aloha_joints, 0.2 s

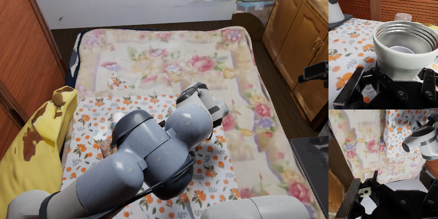R joints 2 -49 -40 -133 -2 109 -26, 326 -494 458, 46 24 -85, 2 96 29, 88. L joints -68 57 25 -83 11 80 29, 396 -19 59, -20 89 -42, 97 23 3, 75. Camera -127 -25 958, 62 -6 -78, -10 -100 0
[-1.191, 0.994, 0.432, -1.445, 0.187, 1.396, 0.508, 0.85, 0.029, -0.861, -0.690, -2.323, -0.034, 1.910, -0.450, 1.00]

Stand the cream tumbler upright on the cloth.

[-1.181, 1.016, 0.423, -1.411, 0.155, 1.372, 0.507, 0.39, 0.029, -0.861, -0.690, -2.323, -0.034, 1.910, -0.450, 1.00]
